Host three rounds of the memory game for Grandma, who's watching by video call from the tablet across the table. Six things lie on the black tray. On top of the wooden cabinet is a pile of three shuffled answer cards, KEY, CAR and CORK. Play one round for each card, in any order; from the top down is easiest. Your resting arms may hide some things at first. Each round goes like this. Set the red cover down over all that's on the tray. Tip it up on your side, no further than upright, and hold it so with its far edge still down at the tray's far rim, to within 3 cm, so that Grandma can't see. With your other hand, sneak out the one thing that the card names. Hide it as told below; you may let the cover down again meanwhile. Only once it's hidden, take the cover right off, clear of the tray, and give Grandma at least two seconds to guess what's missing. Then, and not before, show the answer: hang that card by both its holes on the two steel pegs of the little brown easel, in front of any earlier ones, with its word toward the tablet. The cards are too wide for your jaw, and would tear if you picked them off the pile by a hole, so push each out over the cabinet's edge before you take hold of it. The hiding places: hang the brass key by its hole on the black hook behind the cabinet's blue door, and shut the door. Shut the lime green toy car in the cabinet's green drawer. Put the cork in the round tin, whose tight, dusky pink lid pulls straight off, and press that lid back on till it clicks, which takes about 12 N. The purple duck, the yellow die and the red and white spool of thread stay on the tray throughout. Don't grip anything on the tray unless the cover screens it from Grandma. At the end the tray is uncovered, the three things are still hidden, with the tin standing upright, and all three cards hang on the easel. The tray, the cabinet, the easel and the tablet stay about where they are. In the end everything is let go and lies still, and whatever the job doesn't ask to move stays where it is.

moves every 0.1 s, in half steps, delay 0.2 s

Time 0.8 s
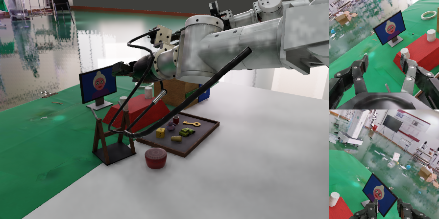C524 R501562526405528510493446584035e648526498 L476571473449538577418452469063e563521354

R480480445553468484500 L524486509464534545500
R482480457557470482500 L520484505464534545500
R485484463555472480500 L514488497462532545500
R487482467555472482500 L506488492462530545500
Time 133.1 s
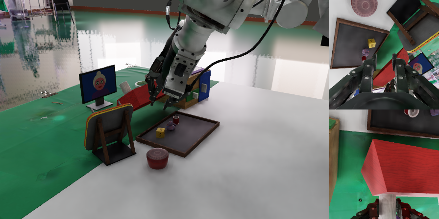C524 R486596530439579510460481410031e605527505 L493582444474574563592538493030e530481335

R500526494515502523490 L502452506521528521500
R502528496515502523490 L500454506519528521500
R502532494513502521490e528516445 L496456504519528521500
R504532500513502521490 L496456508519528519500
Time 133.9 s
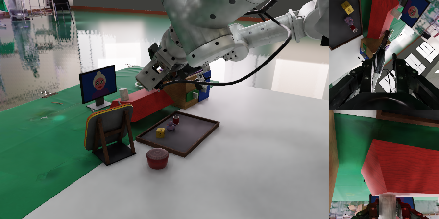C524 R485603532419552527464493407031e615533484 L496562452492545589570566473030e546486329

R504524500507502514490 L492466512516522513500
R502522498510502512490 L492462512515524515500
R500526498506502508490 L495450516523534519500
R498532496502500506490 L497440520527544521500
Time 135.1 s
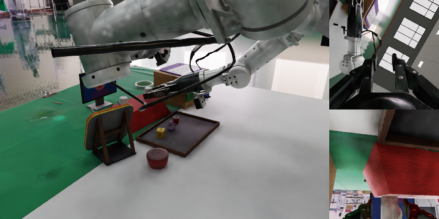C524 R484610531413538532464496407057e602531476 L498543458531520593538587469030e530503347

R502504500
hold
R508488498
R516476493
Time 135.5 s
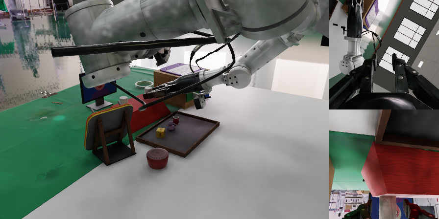C524 R484611531413538531465496407058e604532475 L498543458530520593538587469030e530503347

R518468489
R518464491
R514458503494502500460e560508504
R514456509488504500460e559506516
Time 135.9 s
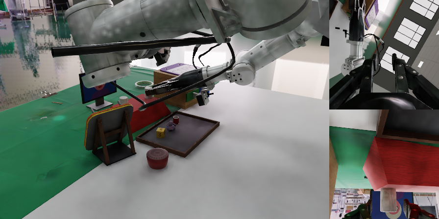C524 R488605530413538532464495407058e612533472 L498543458530520593538587469030e530503347

R504460510486504499460
R503466520484506499472
R501468526482508499484
R501468526484508499500 Le492488496
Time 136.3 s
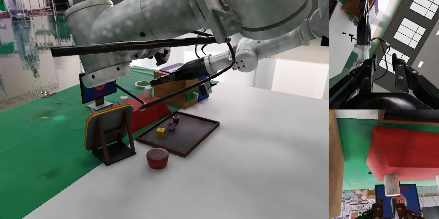C524 R490598534415543532459485410003e620534476 L498543458530520593538587469030e530502347

R504452556470518499500 Le492488496
R509438590454530498500 L502506498
R504434594450536496500
R503452578448540496500
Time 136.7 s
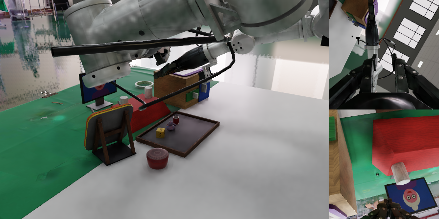C524 R493593546422553532445465424000e621533486 L498543458531520593538587468030e529501347

R505466574452546494500
R509474572454548492500
R506480560456550494500e410472539
R508486558458552496500e416462549
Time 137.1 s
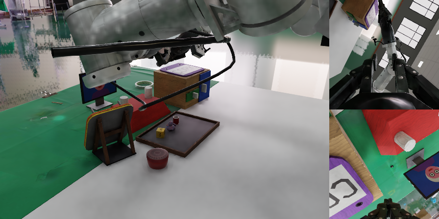C524 R497588560436570532424447463000e609530496 L498543459531520593538587469030e529501347

R508494552460550495500
R510498552460554495500
R508500548462554497500
R510504548462556499500e438430560
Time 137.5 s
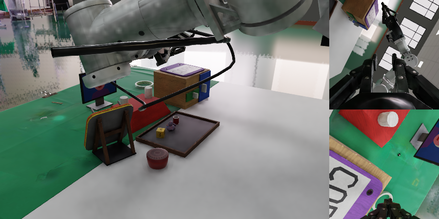C524 R500587570452582531417446512000e592522505 L498543458530520593538587469030e529501347

R510508542466550499500e456434562 Le494490496
R516510545474540497500 Le494488496
R509522524484524499500 L502504498
R506532512492512500500
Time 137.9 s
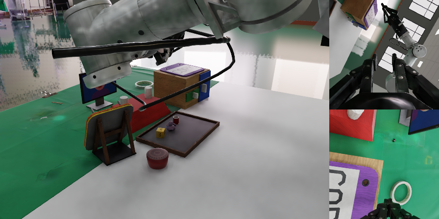C524 R503589578463589525428455553000e581511513 L498543458530520593538587469030e529500346

R506526500496506498500
R504506502
R498496504
hold
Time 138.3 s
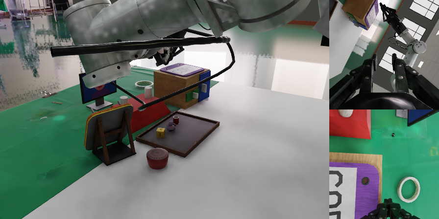C524 R503594579465590524431458559000e579506516 L498543458531520593538587469030e528500346

hold
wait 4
R500508498
R502518496
R502516494
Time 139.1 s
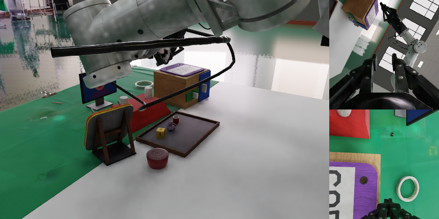C524 R503594580465590525431457559000e578506516 L498543458530520593538587469030e528500346

R504510492
R510504488
R521506481
R533508471
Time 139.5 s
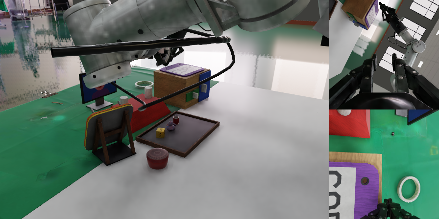C524 R504595579465590525431457559000e580508515 L498543458530520593538587469030e528500346

R537506465
R541504462e555548482
R542504460e559544486
R539502475
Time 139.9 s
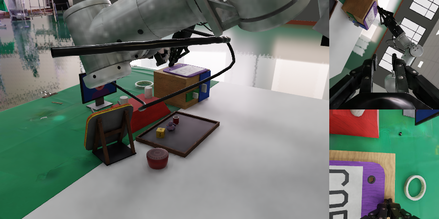C524 R510595573464590524432457559000e586515511 L498543458530520593538587469030e528500346

R527498479
R510482490
R502470498
R506472498504498508526
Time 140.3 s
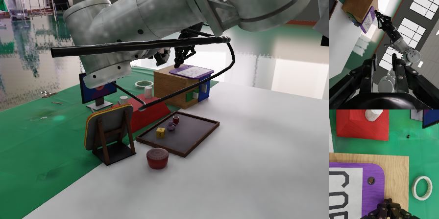C524 R516594569465591524431458559000e593521509 L498543458530520593538587469030e528500346

R516480495508496512526e562530492
R549496478511494520520e617552468
R561496468517490529506
R576502457519492535500
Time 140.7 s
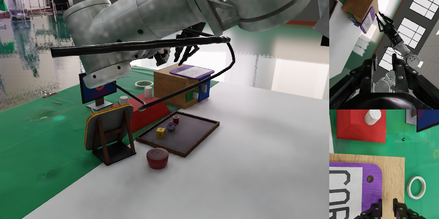C524 R518588568455585528435447554025e605525505 L498543458530520593538587469030e528500346

R572498455521494539500
R570502453521500535500
R566506452519504531500
R554504450517506529500
